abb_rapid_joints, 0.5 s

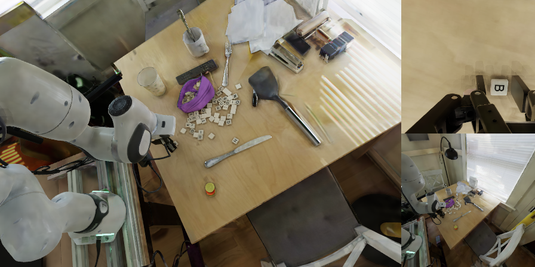R joints 27 17 -2 -162 -40 178 39, 275 181 23, 0 -3 -100, -44 90 -2, 34. Camera 552 -198 868, -17 41 -90, 92 -27 -29
MoveAbsJ [26.7,17.2,-2.3,-161.7,-39.8,178.5,38.9], vmax, fine, tool0;
g_MoveTo 34.5;

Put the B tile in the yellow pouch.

MoveAbsJ [25.8,20.0,-2.4,-159.6,-45.4,180.4,43.0], vmax, fine, tool0;
g_MoveTo 34.2;
